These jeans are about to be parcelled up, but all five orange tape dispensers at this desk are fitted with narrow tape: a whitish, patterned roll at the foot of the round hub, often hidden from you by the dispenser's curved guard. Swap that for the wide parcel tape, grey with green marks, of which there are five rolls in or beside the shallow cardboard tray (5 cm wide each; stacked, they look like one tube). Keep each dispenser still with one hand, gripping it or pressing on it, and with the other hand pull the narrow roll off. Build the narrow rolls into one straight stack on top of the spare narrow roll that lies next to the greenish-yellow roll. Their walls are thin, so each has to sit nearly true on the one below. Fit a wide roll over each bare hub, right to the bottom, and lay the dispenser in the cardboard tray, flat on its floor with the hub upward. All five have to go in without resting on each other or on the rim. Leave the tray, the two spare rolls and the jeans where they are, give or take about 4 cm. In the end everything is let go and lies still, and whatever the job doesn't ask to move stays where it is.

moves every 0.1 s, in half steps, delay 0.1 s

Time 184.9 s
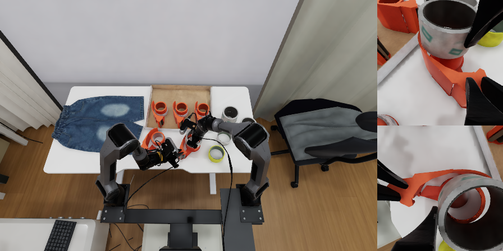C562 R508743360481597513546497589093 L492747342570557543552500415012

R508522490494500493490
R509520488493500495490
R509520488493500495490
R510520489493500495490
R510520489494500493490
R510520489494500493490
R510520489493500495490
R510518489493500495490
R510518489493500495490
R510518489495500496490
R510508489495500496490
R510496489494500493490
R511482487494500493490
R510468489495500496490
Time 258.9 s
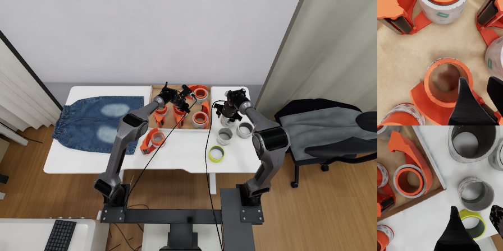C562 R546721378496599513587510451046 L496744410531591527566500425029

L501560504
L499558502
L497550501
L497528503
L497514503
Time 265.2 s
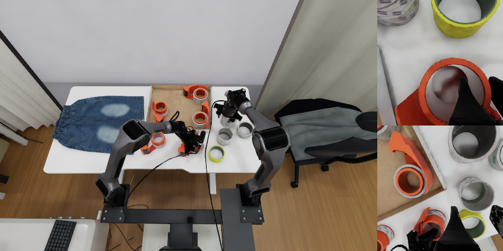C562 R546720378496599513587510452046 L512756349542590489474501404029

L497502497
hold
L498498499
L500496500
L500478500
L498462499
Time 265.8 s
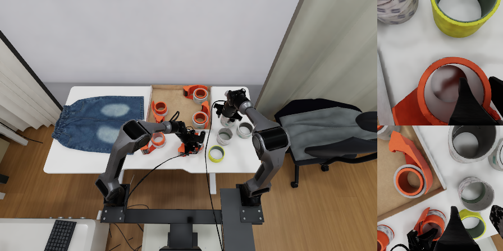C562 R546720378496599513587510452046 L512757349542590489475500403029

L501434509503500497500
L505412517508498495500
L486416550520484497483
L467428579532472499483
R491506497500490500540 L435446608545456499491
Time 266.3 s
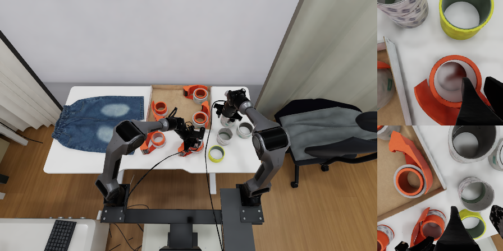C562 R546720378496599513587510452046 L510746353542591496479505402017

R481510495501480498540 L412460625553444500500
R461522490501460496535 L406460617555444488500
R447536483502444494516 L413454604556448476500
R432550471500428494506 L439452563547464466500
R452544474498448495500 L472458530529482468500
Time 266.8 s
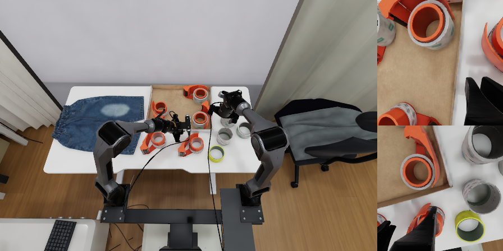C562 R540722378494599515596510472095 L492741373539583539514536408012

R447548470498442493500 L488458504521492459500
R441552463499432491500 L501468456502502448500
R429560455500416489500 L510476414487512436500
R426562447502410490500 L517492383468516437500
R429562444502410490500 L521500367459520444500
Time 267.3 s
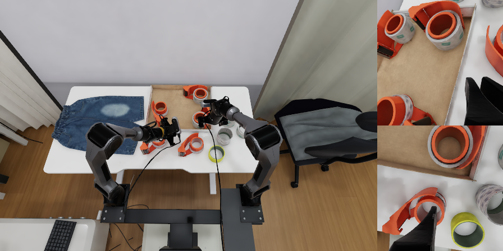C562 R528729372492599514599506514095 L487738370554569548530537412012

R436558442503414491500 L518504381458518457500
R440556442503418492500 L514506399462516469500
R452548446503430492500 L511520436475510480500
R462542452500440494500 L507536464485506488500
R475534463500458494500 L505536485494504493500
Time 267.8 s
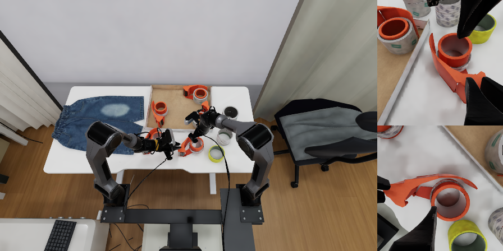C562 R515738362489599512574501567095 L490741347576561524527504404012

R485528471499470496500 L503530497
R495522479497484497500 L501520503
R501518485497492497500 L499516504
R504516489 L497510501
R504516489 L496510501
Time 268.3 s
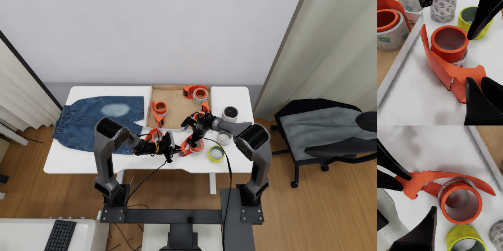C562 R511741359488599511559499581095 L490747345578559520525500403012

R504516489 L496510501
R504516489 L496510501
R503512491 L496510501
R502506494 L496510501
R501502496 L496508499
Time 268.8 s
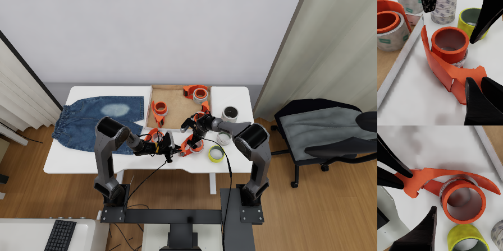C562 R511742358489599509558499581095 L490747345579558521525500403012

L494508498
L496508499
L496508499
L496508499
L496506499
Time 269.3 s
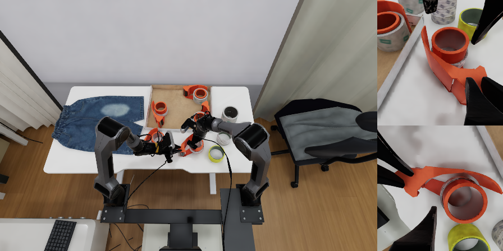C562 R511743357489599509558499581095 L490747345579557521525501403012

L496506499
L496506499
L498504499
L498504499
hold
L498504499
L498504499
L498504499
L498504499
L498504499
L498504499
R503516499 L498504499
R505532498 L498504499
R504550499 L498504499
R502562501 L498504499
R501544503 L498504499
R501542503 L498504499
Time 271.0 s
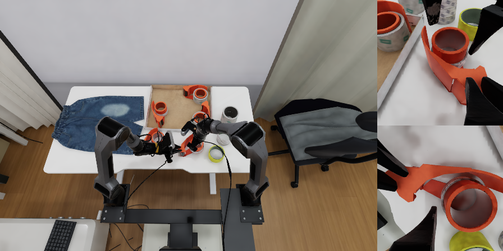C562 R512750357489599509558499581095 L490747345579557521525501403012

R501538503 L498504499
R503538503 L498504499
R504536501 L498504499
R504530501 L498504499
R502526501 L498504499
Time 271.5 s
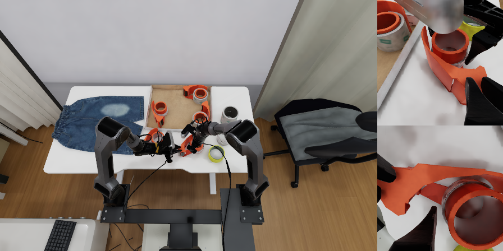C562 R511757357488599509558499581095 L490747345579557521525501403012

R504520501 L498504499
R504520501 L498504499
R504520501 L498504499
R504522501 L498504499
R504520499 L498504499
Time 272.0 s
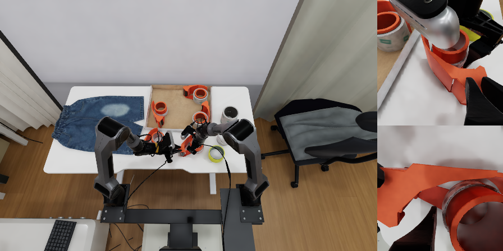C562 R511761357488599509558499581095 L490747345579557521525501403012

R504514499 L498504499
R504508499 L498504499
R504504499 L498504499
R504504499 L498504499
R504504499 L498504499
R504504501 L498504499
